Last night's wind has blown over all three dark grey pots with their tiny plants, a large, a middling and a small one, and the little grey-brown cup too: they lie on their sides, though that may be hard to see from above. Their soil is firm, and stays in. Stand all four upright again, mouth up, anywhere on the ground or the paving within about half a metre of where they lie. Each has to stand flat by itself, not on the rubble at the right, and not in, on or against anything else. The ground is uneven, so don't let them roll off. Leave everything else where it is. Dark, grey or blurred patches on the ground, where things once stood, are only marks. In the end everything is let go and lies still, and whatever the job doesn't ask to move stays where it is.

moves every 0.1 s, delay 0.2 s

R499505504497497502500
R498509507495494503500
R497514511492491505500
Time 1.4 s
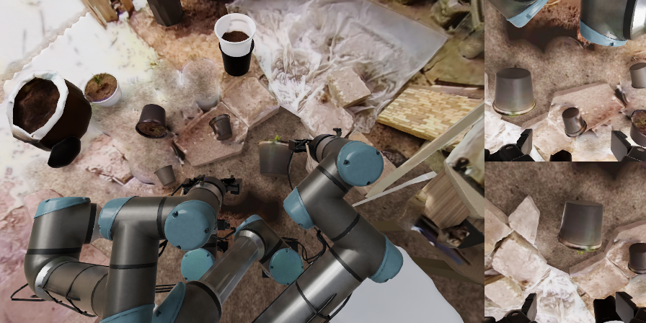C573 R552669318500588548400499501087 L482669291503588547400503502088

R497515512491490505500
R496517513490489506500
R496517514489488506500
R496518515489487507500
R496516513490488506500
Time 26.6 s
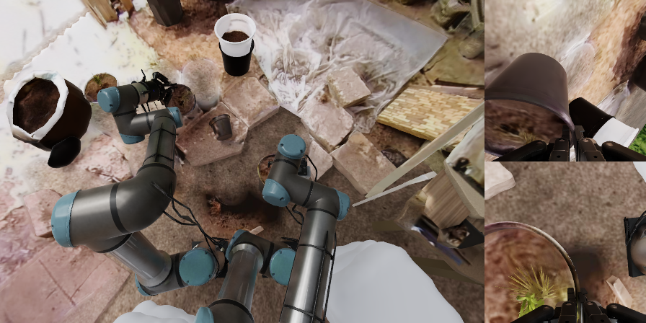C573 R534732292499598481491481402006 L431718403545564562482439577008

R499513483513500499494 L518511506499493499492
R499512485513500499494 L512513506498495499492
R499512486512500499494 L507515507497496499492
R499511488511500499494 L502515509494498498492
R499511489510500499494 L499513512492499497492
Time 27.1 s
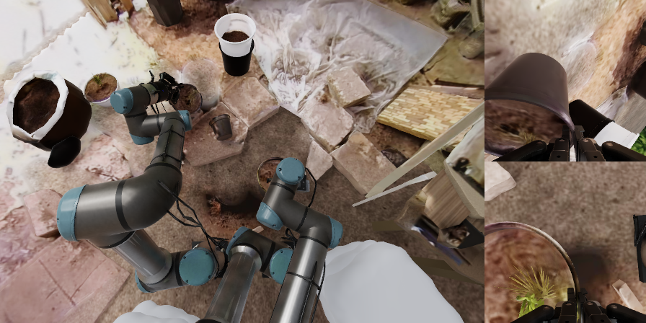C573 R534736287500600494490494401006 L436721405541565564477439576008

R499509491509500499494 L497510516489499496492
R499508493508500499494 L496508518486500495492
R499507494507500499494 L494507520484500495492
R500506496506500499494 L494506517486500496492
R500504497504500499520 L494507518485500496492
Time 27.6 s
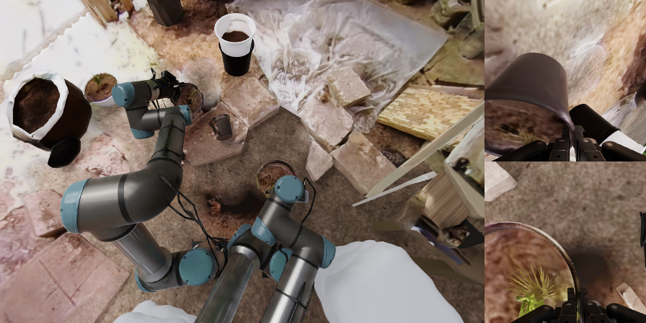C573 R533739283501600504490504401006 L436724409543569559474447581008

R501503499502500499520 L494508518485500495492
R501501500501500500520 L493509519484500495492
R501501500501500500520 L493509519484500495492
R500501499500500500514 L493510519484500495492
L493511519483500495492
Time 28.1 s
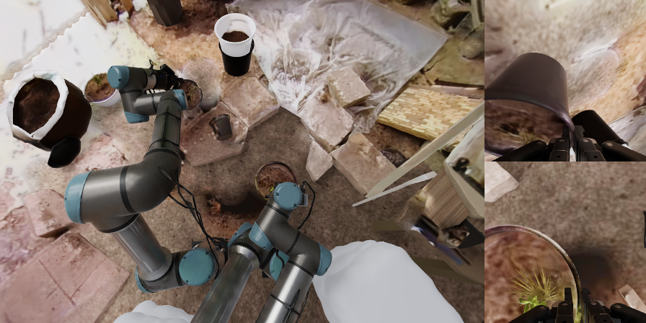C573 R533740282502600508491508401019 L435726415546575547472462588008

L493512519483500495492
L494511516485500495492
R500494499 L495511514486499496492
R500488499 L496510512488499496492
R500482499 L496510511489500496492
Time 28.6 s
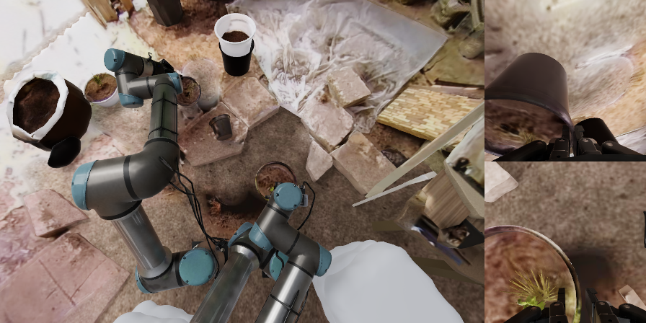C573 R533740282501600508491508401026 L433729421550579534471479593008

R500477499 L496510511489500496492
R500479499 L497509509491500497492
R501478500 L498508507492500498492
R501478500 L498507506493500498492
R501476500 L498507505494500498492
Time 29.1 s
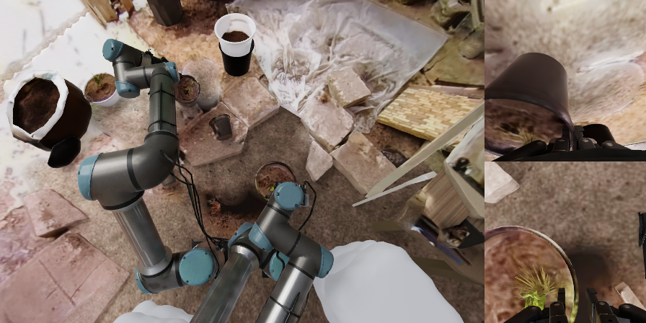C573 R533736281501600507491507401026 L432731424553581525470490595008

R501475500 L498507504495500498492
R501474501 L498507504495500499492
R501474501 L499507504495500499492
R501474501 L499507504495500499492
R500474501 L499507504495500499492
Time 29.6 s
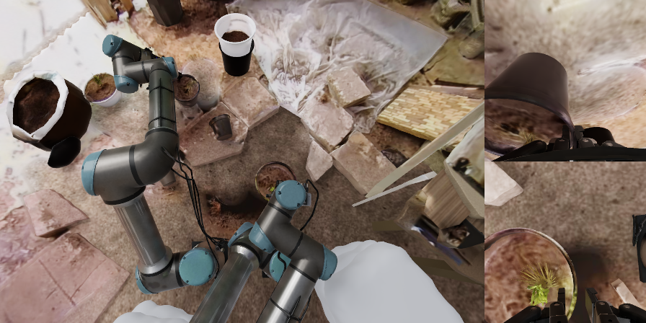C573 R533729281501600507491507401026 L431732426555581521470496595008

R500479500 L499506503496500499492
R500479500500500500540 L498507504495500498492
R500479501500500500540 L498508504494500498492
R501480501500500500540 L498508504494500498492
R501484501500500500540 L498509505493500498492
